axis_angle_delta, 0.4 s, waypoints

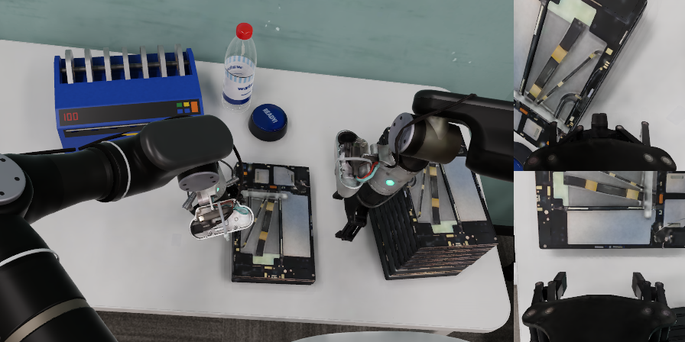R 402 -85 125, 4 21 -98, 100 -8 2, 70. L 443 118 55, 13 -25 -96, -40 87 -28, 0. Camera -4 206 932, 52 -15 -84, -7 -99 13

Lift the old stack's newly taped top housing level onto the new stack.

right position: -0.4 0.9 -7.3; rotation: -0.03 0.94 -0.34 0.8
left position: -0.8 0.1 -2.1; rotation: -0.19 0.06 0.98 4.9
